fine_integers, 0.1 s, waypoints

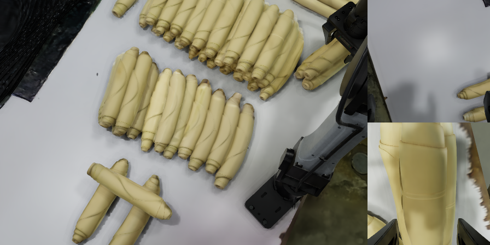R 134 -510 58, 0 1 -100, -100 8 0, 55. L 276 277 296, 45 0 -89, 3 -100 2, 98. Camera 61 9 796, 22 -20 -95, -66 -75 0
13393,-50966,5789,-21280,22973,168,5477,27561,27667,29570,30454,490,7183,9820

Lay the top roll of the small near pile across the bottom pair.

13498,-51162,4930,-21425,22876,81,5566,27563,27671,29583,30453,491,7191,9820
